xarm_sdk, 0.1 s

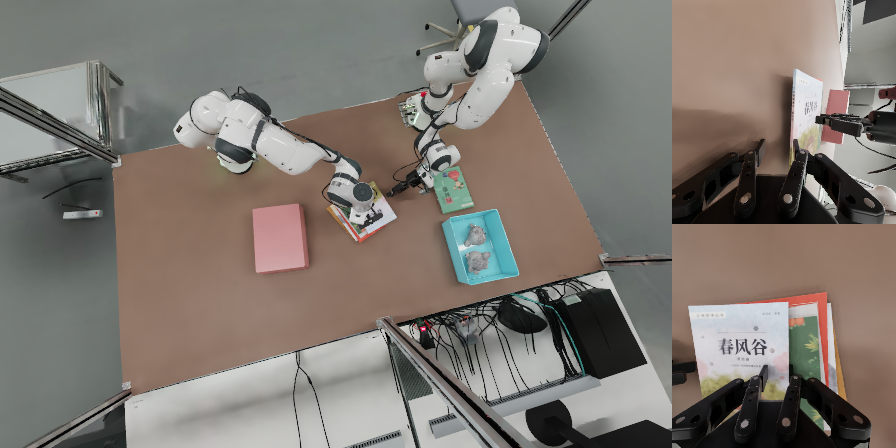R 444 28 46, -2 9 -100, 27 -96 -10, 34. L 381 205 34, 19 -80 -56, 16 -54 83, 45. Camera 696 -162 1167, -20 5 -98, 24 97 0
right.set_servo_cartesian([443.8, 27.6, 46.4, -174.5, -0.1, 15.6])
right.set_gripper_position(335)
left.set_servo_cartesian([381.3, 205.4, 34.4, 124.2, 1.5, 14.6])
left.set_gripper_position(447)

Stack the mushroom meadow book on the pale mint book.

right.set_servo_cartesian([442.1, 27.9, 49.3, -174.3, 0.2, 15.5])
right.set_gripper_position(338)
left.set_servo_cartesian([393.2, 201.4, 28.3, 123.2, -0.2, 15.6])
